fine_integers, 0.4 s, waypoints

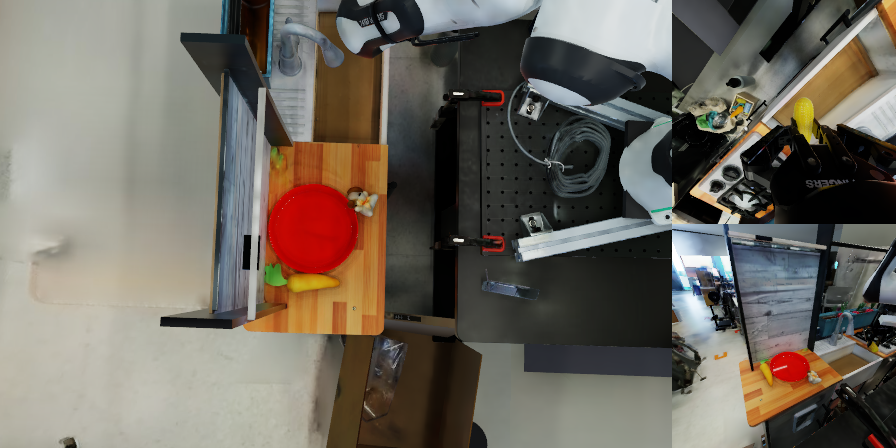R 508 -295 75, 1 -1 -100, 66 75 0, 29. Camera 547 225 1275, 1 -9 -100, -100 -7 0
50775,-29459,7522,11131,29249,-91,2865

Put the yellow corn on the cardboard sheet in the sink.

54795,-29962,-1271,11076,29421,-14,5
